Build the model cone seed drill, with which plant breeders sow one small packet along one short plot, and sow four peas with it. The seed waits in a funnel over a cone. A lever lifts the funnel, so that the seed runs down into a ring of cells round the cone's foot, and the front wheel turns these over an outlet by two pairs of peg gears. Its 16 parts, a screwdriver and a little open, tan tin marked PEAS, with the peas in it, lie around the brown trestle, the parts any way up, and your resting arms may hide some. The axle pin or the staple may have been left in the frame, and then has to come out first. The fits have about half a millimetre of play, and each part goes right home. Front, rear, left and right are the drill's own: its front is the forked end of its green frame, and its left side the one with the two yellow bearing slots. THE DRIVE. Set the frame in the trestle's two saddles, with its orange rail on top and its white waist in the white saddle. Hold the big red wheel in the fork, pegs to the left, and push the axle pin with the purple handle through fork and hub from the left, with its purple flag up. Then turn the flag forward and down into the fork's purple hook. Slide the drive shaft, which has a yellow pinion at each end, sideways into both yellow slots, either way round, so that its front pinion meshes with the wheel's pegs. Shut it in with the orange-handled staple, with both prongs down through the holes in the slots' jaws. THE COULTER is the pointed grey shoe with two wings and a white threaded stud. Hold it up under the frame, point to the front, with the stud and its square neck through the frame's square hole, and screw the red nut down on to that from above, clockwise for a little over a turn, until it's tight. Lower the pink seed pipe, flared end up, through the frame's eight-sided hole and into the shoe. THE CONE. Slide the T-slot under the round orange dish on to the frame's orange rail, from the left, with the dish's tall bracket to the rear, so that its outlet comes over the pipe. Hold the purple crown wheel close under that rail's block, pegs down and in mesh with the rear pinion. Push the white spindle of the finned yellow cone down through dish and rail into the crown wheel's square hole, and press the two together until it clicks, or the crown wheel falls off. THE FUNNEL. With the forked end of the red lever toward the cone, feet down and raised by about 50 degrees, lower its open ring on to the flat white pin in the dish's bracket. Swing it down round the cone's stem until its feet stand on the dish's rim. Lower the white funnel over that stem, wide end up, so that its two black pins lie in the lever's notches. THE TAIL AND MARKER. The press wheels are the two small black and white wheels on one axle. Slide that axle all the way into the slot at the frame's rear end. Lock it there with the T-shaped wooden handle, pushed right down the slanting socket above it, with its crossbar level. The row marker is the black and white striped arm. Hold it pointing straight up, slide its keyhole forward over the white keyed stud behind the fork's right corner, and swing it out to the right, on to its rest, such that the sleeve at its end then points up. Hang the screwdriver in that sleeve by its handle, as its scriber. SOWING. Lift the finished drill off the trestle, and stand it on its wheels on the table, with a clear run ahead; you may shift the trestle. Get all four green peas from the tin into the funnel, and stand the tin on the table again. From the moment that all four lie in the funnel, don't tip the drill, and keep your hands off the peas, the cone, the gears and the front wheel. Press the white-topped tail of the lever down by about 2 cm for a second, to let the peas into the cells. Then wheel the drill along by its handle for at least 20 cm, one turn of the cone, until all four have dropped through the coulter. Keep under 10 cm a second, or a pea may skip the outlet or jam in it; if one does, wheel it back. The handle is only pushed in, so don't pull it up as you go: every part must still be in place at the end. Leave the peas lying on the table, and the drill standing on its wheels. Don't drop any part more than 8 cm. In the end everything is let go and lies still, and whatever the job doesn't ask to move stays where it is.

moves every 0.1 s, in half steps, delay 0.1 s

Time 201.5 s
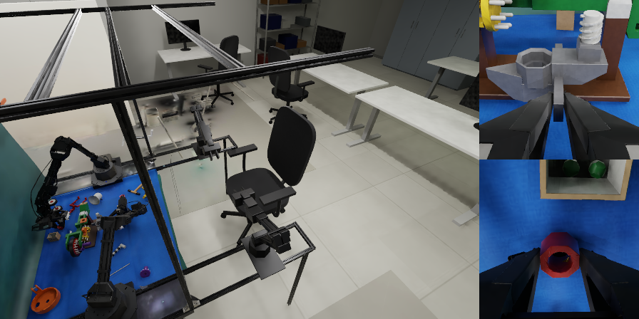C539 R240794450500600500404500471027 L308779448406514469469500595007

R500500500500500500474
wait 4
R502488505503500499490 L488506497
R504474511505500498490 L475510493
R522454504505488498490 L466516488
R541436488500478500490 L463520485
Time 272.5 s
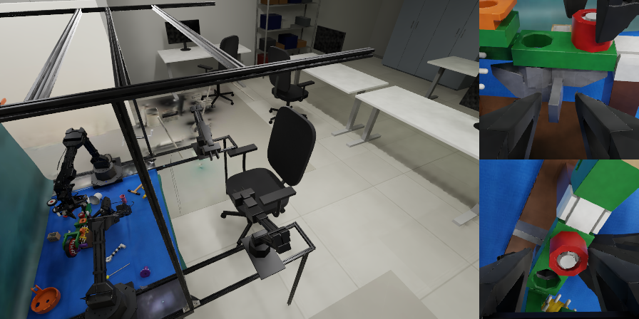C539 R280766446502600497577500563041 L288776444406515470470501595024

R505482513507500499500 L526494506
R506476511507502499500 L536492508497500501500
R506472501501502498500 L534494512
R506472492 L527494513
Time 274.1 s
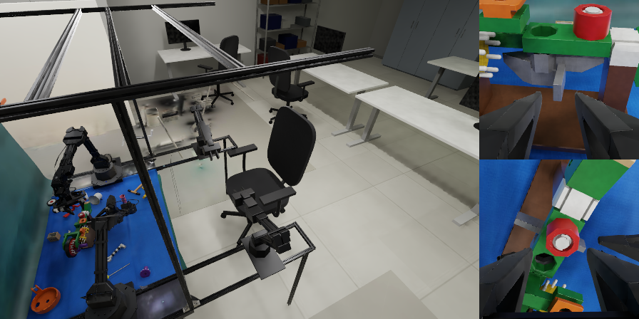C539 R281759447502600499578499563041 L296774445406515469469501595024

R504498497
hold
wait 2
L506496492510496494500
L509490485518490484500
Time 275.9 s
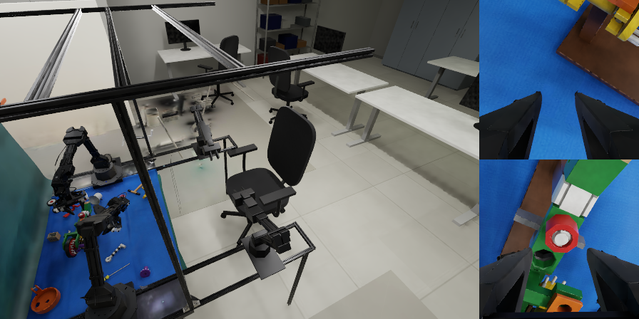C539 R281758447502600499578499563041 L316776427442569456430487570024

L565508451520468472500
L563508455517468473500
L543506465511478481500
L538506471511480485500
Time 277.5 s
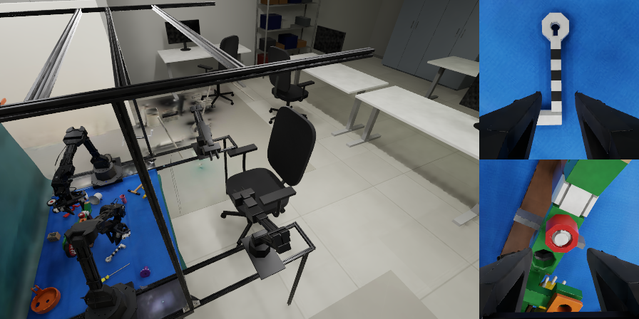C539 R281758447502600499578499563041 L336781413478589459410499544024

L499504488
L499504488
L499504488
L497504492
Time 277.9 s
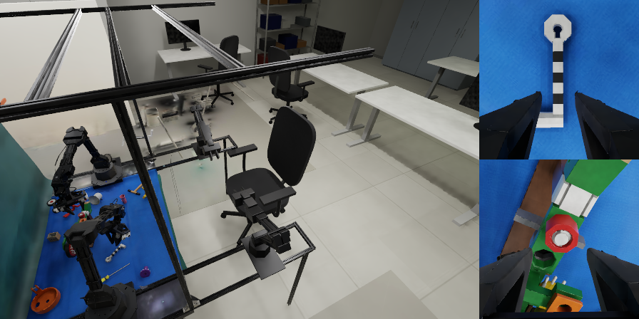C539 R281758447502600499578499563041 L336781413479588458410499544024

L498500495
hold
hold
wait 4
L495518496502500501515
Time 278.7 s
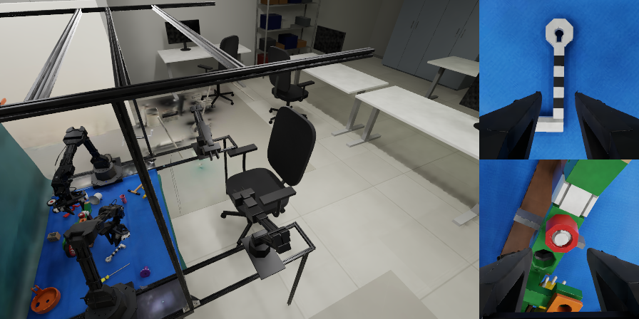C539 R281758447502600499578499563041 L336781412480589458410499543024

L489534495506500501515
L488530497504502500508
L491530491
L493532486
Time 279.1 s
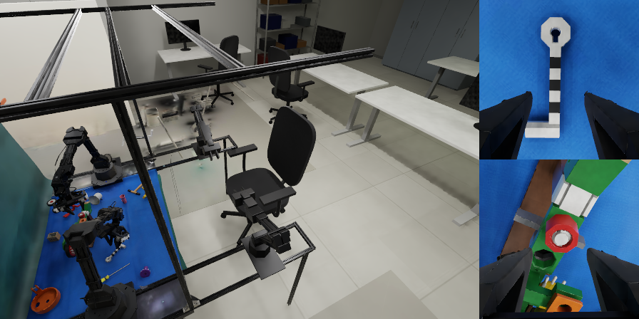C539 R281758447502600499578499563041 L335785411480590461409498542039

L493534481496502500500
L495526487
L496522489
L496524489
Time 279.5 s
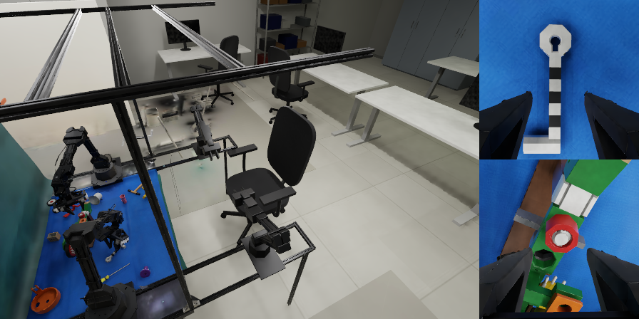C539 R281758447502600499578499563041 L334788409479590461410498543039

L495524487496500500500
L495524487494500499500
L498520490
L499520488
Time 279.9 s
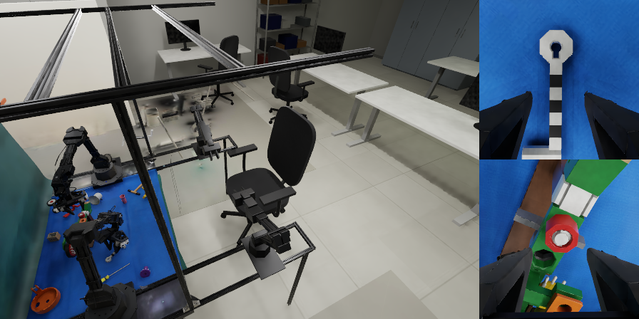C539 R281758447502600499578499563041 L334790408480589460410498543039

L497520488
L498516490
L499514493
L501512494
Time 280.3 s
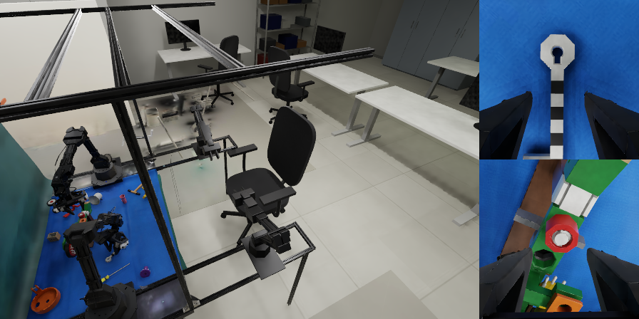C539 R281758447502600499578499563041 L333791407480589460410499543039

L500510496
L500510496
L500510496
L500508496
L500504500
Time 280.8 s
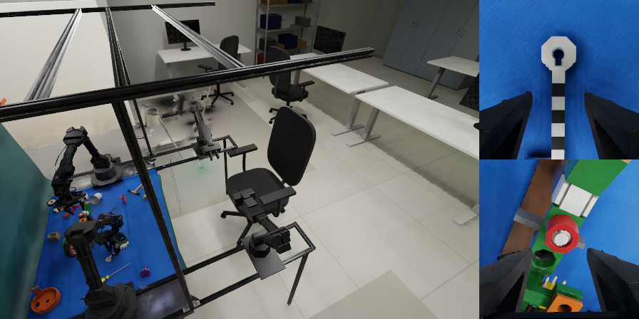C539 R281758447502600499578499563041 L333792406480589459410499543039

L500502500
hold
hold
L500500500499500502461
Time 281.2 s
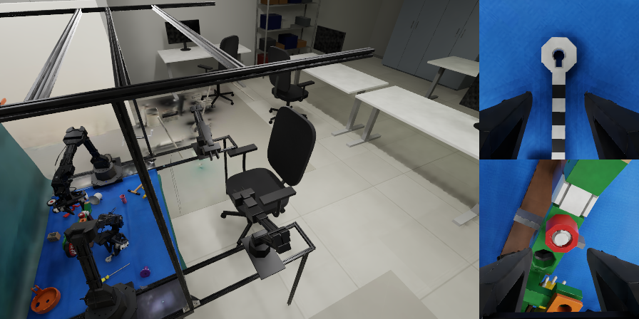C539 R281758447502600499578499563041 L333792406480589459410499543039

L500500500499500502461
L502500501498500499476
L502500501498500499492
L502500501500500500492
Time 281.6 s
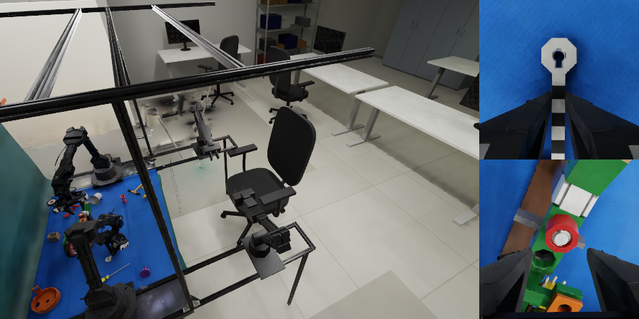C539 R281758447502600499578499563041 L333793406479588458410499543009

L501500503500500500492
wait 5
R516500503497492488500 L499484497497500501492
R536502508493486477500 L497468492496500500492
R547502518493484468500 L496460498502494490492
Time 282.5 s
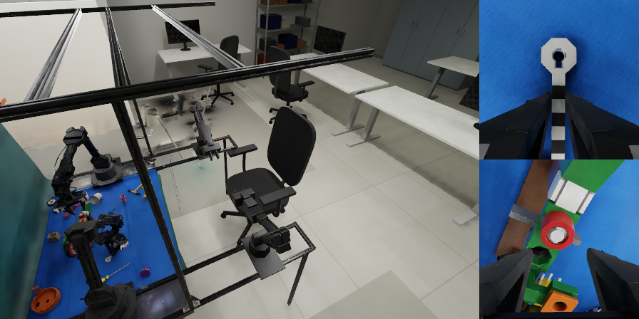C539 R283759447506600498576496565041 L333792405479587456409500542009

R552496527490484464500 L494456513516490481492
R553490529489484462500 L491458520524484474492
R551486528487488461500 L493460525528482469492
R550482526486490460500 L494456531532484469492
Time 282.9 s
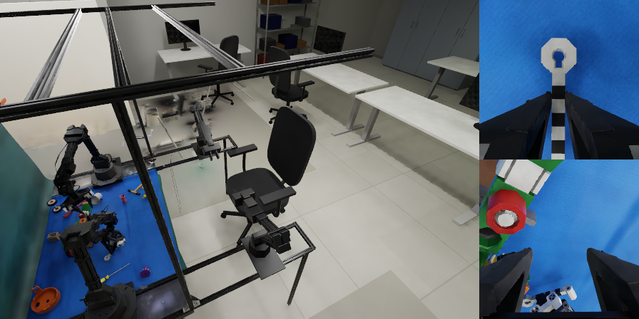C539 R294759450528596495566485574041 L333787406493592461408510538009

R551480524483492461500 L493452534533484471492
R548476520480496462500 L490448540536486475492
R543474520480498462500 L487444542538486476492
R539472516478500463505 L481436544542486478492
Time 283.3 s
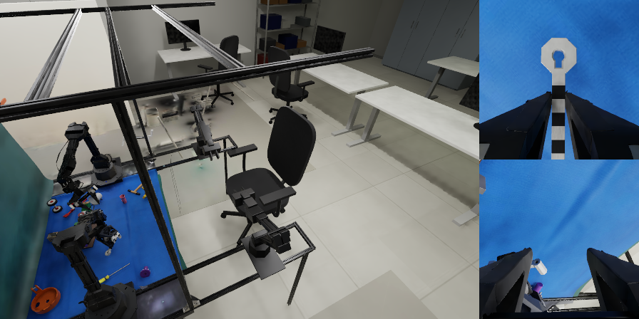C539 R303755454549586488556479580041 L332781411514597478408521533009

R533468514476504462505 L477432544542486480492
R526470510475510464500 L472426544545488484492
R519468507474514466500 L470424545544490486492
R510468502472518469500 L466420544547490489492
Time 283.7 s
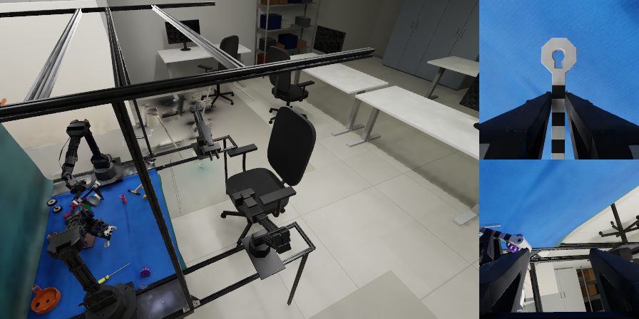C539 R310749456568569473552481583045 L329770419528596504409525533009

R502470501473520472500 L463418542548488492492
R490476502474526476500 L456416541549488494492
R481480502474528479500 L451414539548488496492
R468486503475534484500 L445416536549488499492
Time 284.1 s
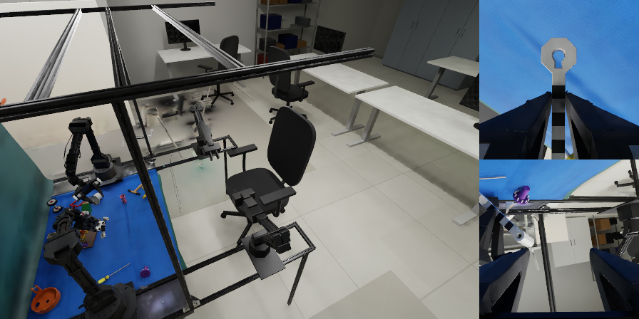C539 R310743457572552454559489580045 L322759425533589530409522534009

R459494503478536485500 L443416533550486502492
R468500503489526490500 L458438522534488503492
R460508505492528494500 L453440520533486505492
R449516509491534496500 L444436520539486507492
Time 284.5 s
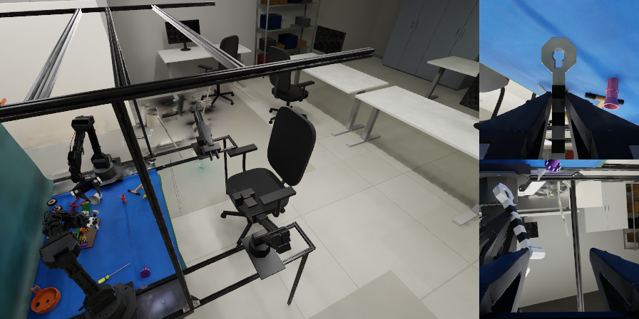C539 R304741457565542437571494570045 L315751429531581550407516533009

R458514509493528497500 L453444515532488506492
R452522513496530498500 L440448509530484507492
R442530519497532501500 L432444512533482509492
R449528518499528502500 L442452510529484509492
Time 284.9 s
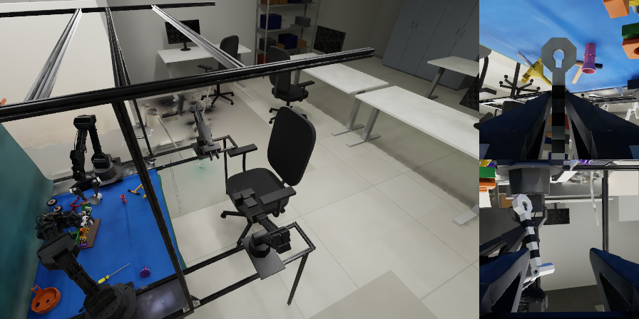C539 R297743459555538426581498559045 L307746431526573563405509529009

R447536524505530503500 L432460503527480508492
R443544533506532505500 L422466501529476509492
R447544533506528505500 L428472499525478507492
R447550537509526504500 L423488490522476506492
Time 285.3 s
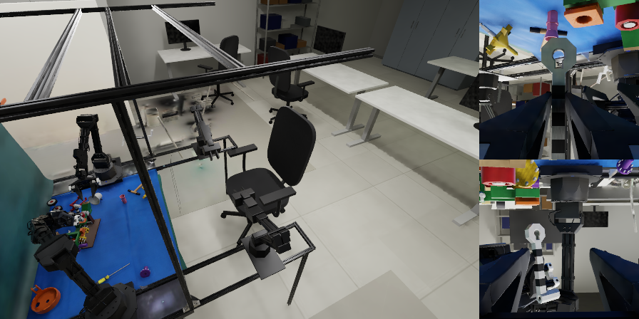C539 R287748463538540417591502542045 L294741431513562577402499518009

R445556542511526505500 L422498488520474505492
R444558544513528506500 L419502484518472504492
R455554545514524502500 L423516477514470502492
R464548543513520500500 L427526472511470501492
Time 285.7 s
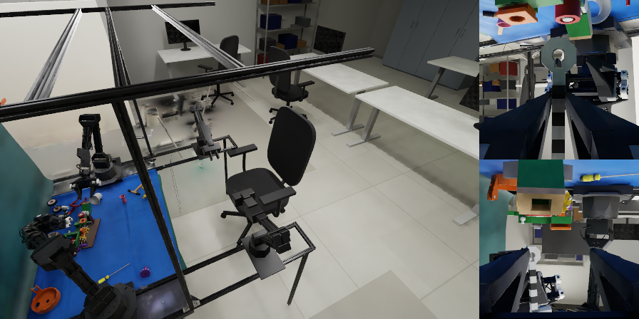C539 R279755469526544414595503531045 L283741430502555584400495505009

R469546543512518499500 L428532470510470502492
R479534530509512500500 L436542467507470499492
R487524518507508499500 L444552465506470496492
R493518510505504498500 L464538474504478495492
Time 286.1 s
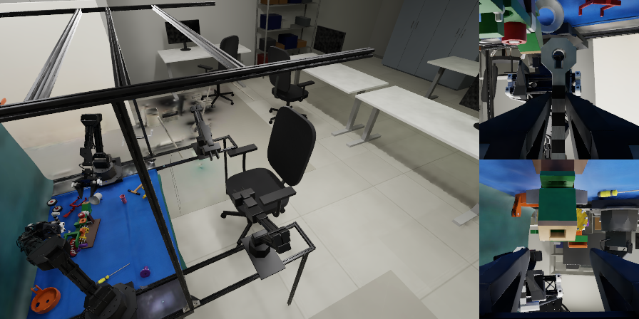C539 R275759474519548414597502522045 L271748425488551585401494489009

R497518507 L493526486502484496492
R497518507 L520522496502490496492
R497518507 L532512502501494498492
R497514505 L540496508
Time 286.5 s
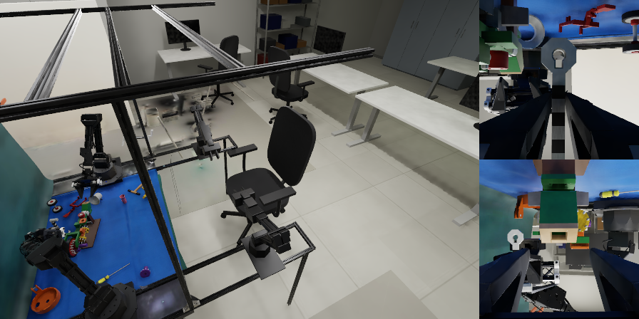C539 R275760475518548414598501522045 L270756422482552583402497480009

R498508504 L539484507
R499506502 L535480505
L521482503
L519484502
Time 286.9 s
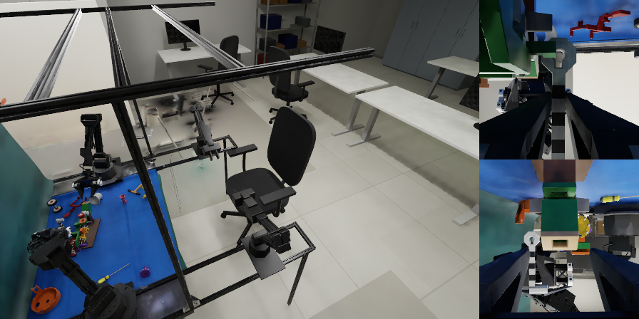C539 R274761475518549415598501521045 L275757423482552583402498480009

L519486502
L516484503
L515482505
L518484504
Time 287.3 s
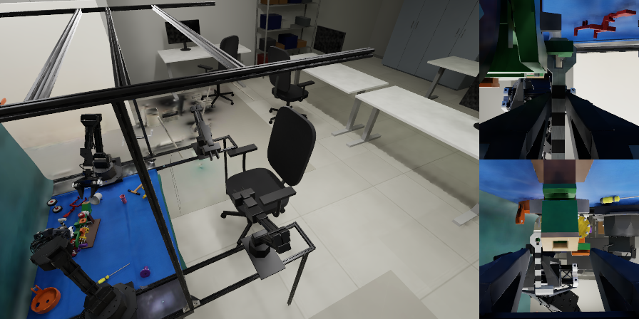C539 R274761475518549415598501521045 L278757424482552583402498480009

L516484503
L516486503504498500492
L517484501
L513484500
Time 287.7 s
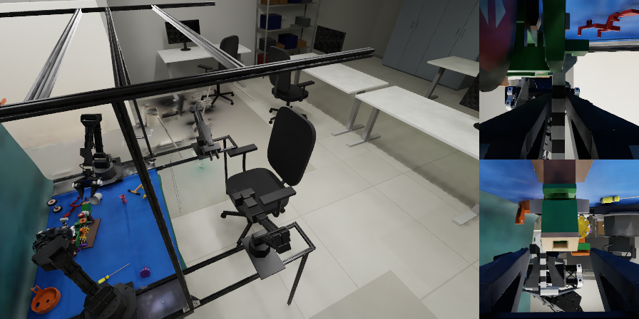C539 R274761476518549415598501521045 L280756424482552583402499479009

L508484502
L504486502
L504486500
L504486500
L504488500
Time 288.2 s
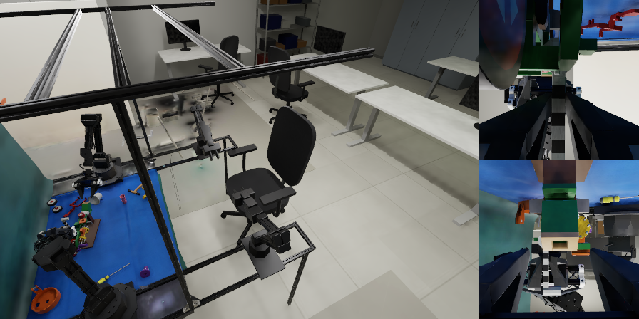C539 R274761475518549415598501521045 L281756424482552584402499479009

L502490501
L502494501
hold
hold
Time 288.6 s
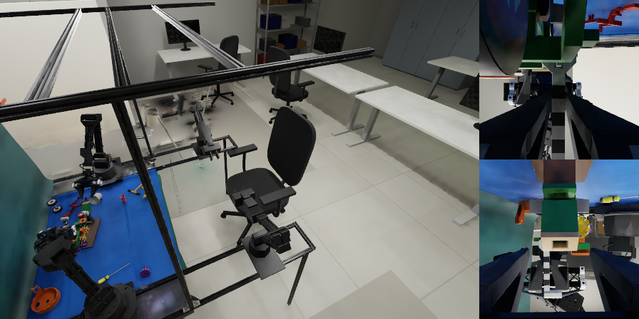C539 R274761475518549415598501521045 L281755424481551584402498479009

hold
hold
R507498486496496503500
R512500475492494503500
R513506464494496499500
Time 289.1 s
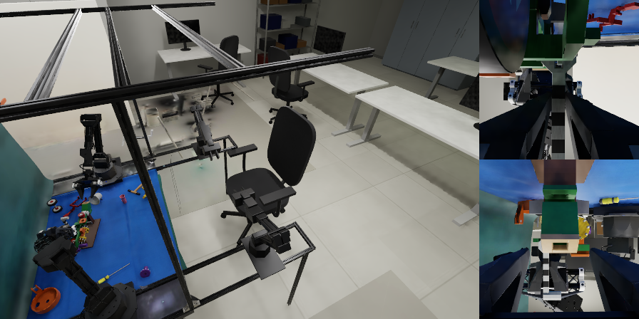C539 R275763474518549415597503523045 L282754424481551584402498479009

R509510462499500497500
R508508468
R507504470
R508500473
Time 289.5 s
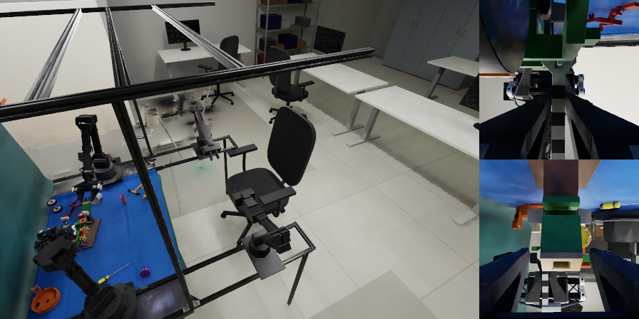C539 R275766470518550415597502522045 L282754424481551584402498479009

R508498477
R509498480496500498500
R509500480
R507502481498500499500
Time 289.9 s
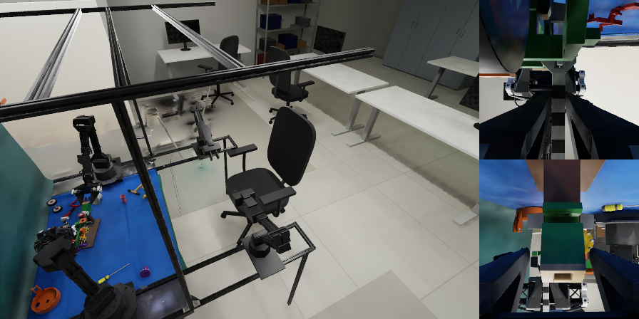C539 R276767468518550415598502522045 L282754424481551584402498479009

R506500483
R506500483500500500500
R507494486
R507492490
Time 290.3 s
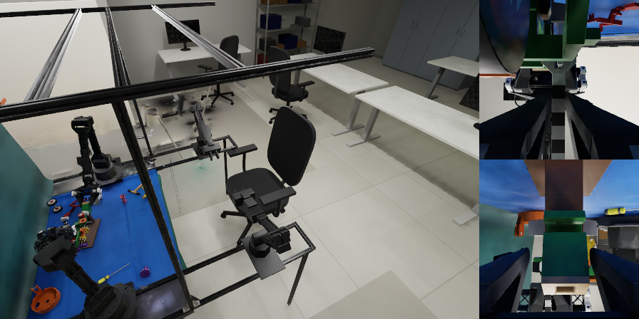C539 R276769466517551416598501521045 L282754424481551584402498479009

R508492493
R507492494
R505490494
R505492494
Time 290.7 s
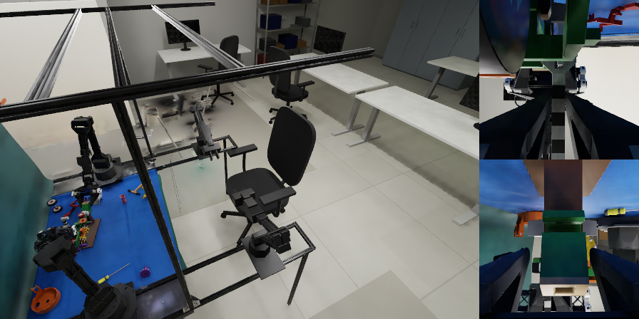C539 R276769465517551416598502521045 L282754424481551584402498479009

R502494496
R501496498
R501498498
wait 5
R500498500500500500460
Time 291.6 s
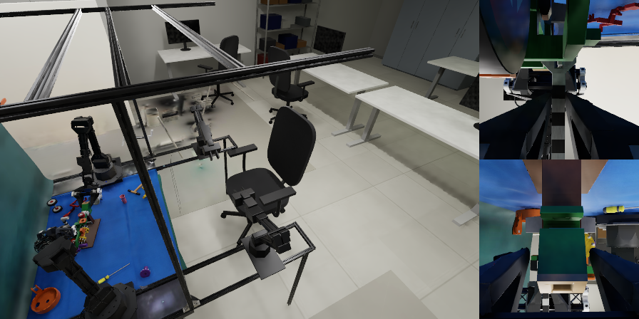C539 R276768465518550415598502522045 L282755424481551584402498479009

R500498500500500500460
R499500502500500500469
R499500502500500500469
R497500501500500500469
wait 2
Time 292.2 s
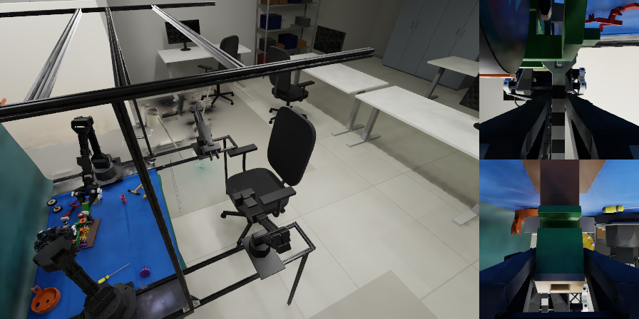C539 R277768465518550415598502522032 L282755424481551584402498479009

hold
hold
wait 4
L499500497503500504492
L498500495505500504492
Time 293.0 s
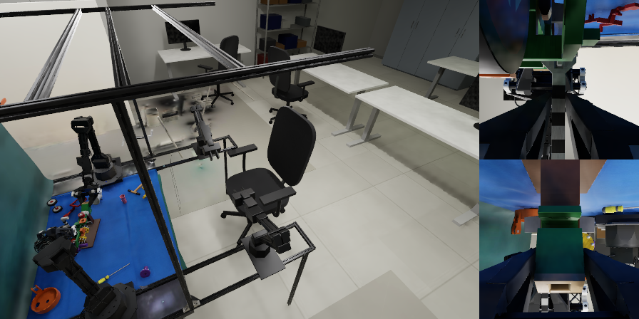C539 R277768465518550415598502522032 L282755424481550584402497479009

L499500493504498502492
L500502491
L498500490
L498498490
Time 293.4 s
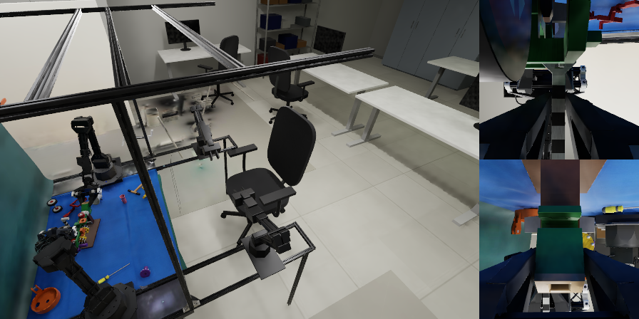C539 R277768465518550415598502522032 L282755424480549585402497479009

L498498490
L500498491
L499500493
L499500493
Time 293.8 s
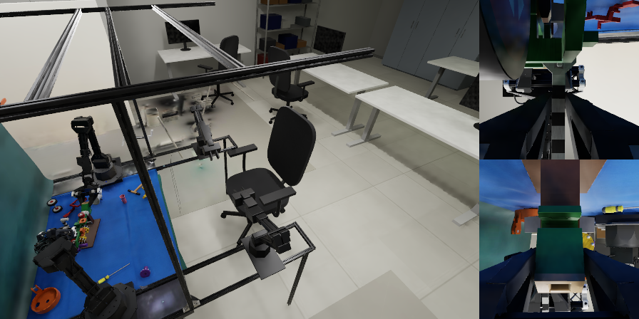C539 R277768465518550415598502522032 L282755423480549585402497478009

hold
hold
hold
hold
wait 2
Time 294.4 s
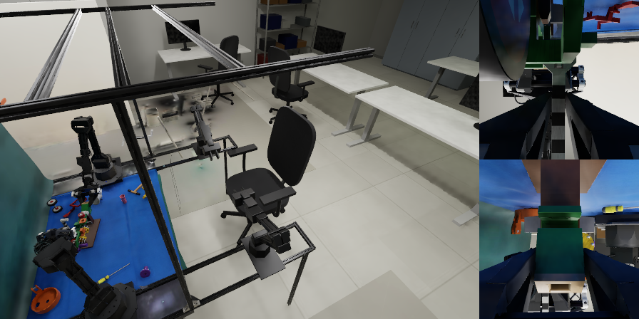C539 R277768465518550415598502522032 L282755422480549585402497478009

hold
L501500494501498498492
L499500488
L500500491
L501500489
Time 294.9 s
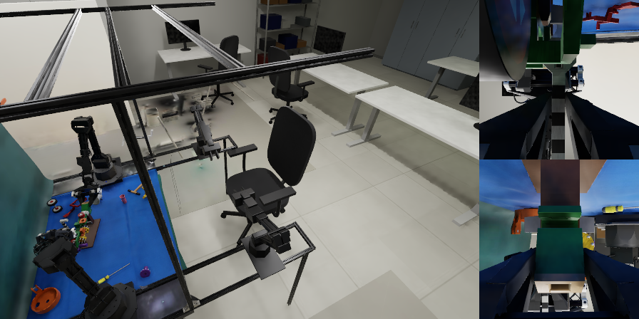C539 R277768465518550415597502522032 L282755421479549585403498478009

L501500487
L502500490
L502500490
L501500494
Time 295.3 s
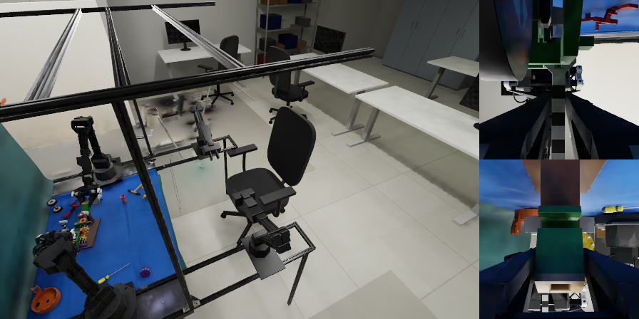C539 R277768465518550415597502522032 L283755419479548585403498478009

hold
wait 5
L499498497505500489492
L500494496508500479492
L495498496507500470492
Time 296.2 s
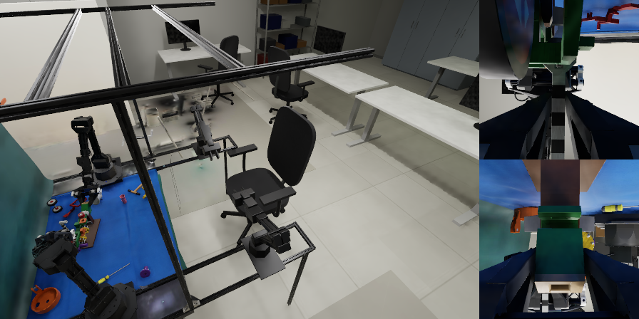C539 R277768464519549415597503523032 L283754419482548586403503478009

R499504502 L489498499507500470492
R499506502 L487500500507502470492
R499506502 L487500500507502470492
R499506502 L487500500507500470492
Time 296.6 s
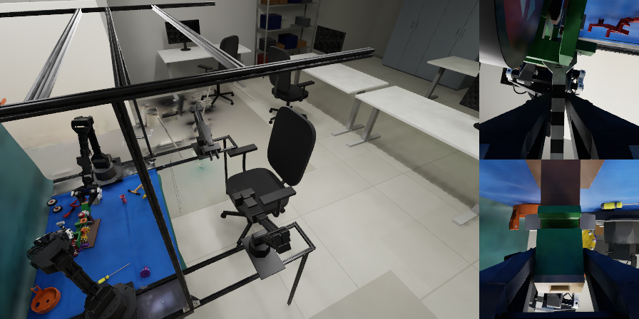C539 R277767464519549415597503523032 L283754418490547588404519478009

R499506502 L486500502507500470492
R498506504 L487500500507500470492
R498506504 L487500500508502468492
R498506504 L487500500508502468492
